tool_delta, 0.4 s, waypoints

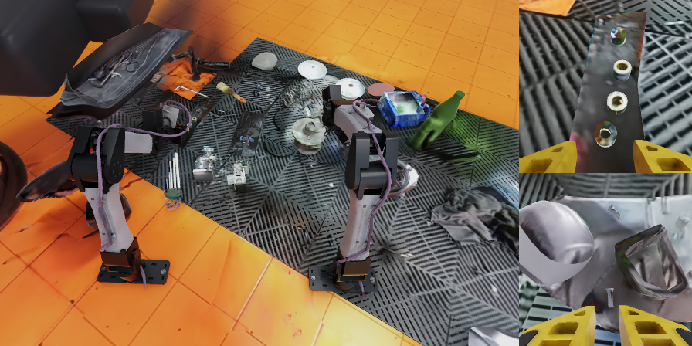R 348 742 648, 61 72 31, 40 6 -92, 14. L -292 801 709, 23 58 79, 96 0 -28, 35. Camera 848, 2 84 54, 100 -2 0

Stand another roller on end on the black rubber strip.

R500500500500500500499 L527625493477477526499
